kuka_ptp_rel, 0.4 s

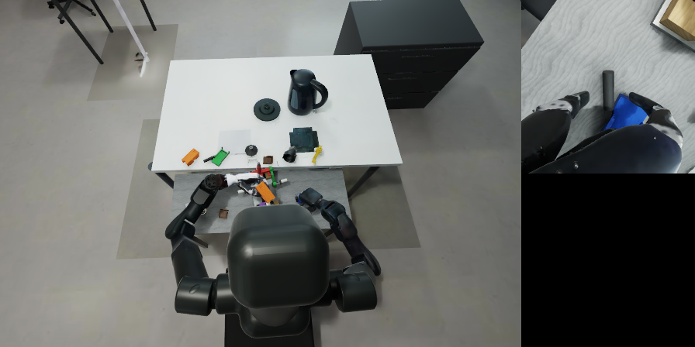R joints -11 -30 16 -18 -48 -9 47, 357 -163 -34, -3 13 -99, 74 67 6, 40, tips -1 94 169, -4 156 182, -10 98 117, -31 99 119, -48 100 120. L joints -43 29 -38 17 -34 0 -48, 374 20 135, -76 -64 -11, 64 -76 2, 39, tips -7 108 159, -6 171 168, 8 110 110, 33 113 109, 41 114 111. Camera 40 24 1092, 40 1 -92, -2 -100 -2

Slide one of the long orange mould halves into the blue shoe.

R: PTP_REL {A1 0.54, A2 0.61, A3 1.38, A4 2.05, A5 -1.58, A6 -0.56, A7 -2.68}
R: GRIP(37.9)
L: GRIP(0.0)
